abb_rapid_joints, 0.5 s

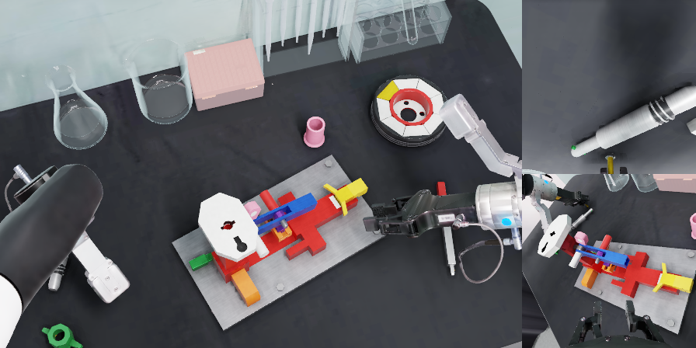R joints 37 65 -54 -93 81 32 32, 442 -158 140, 30 81 -49, 62 -56 -55, 30. L joints -87 24 130 -53 22 -5 -42, 620 313 32, 45 26 -85, -51 86 0, 16. Camera 93 86 1089, 42 -10 -90, -23 -97 0
T_ROB_R: MoveAbsJ [37.4,65.5,-54.3,-92.8,81.1,31.6,31.7], vmax, fine, tool0;
T_ROB_R: g_MoveTo 29.7;
T_ROB_L: MoveAbsJ [-87.4,24.0,129.7,-53.0,22.5,-5.4,-41.9], vmax, fine, tool0;
T_ROB_L: g_MoveTo 15.7;

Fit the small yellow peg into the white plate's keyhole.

T_ROB_R: g_MoveTo 28.4;
T_ROB_L: MoveAbsJ [-84.6,23.5,126.2,-49.7,25.8,-7.0,-41.9], vmax, fine, tool0;
T_ROB_L: g_MoveTo 0.0;
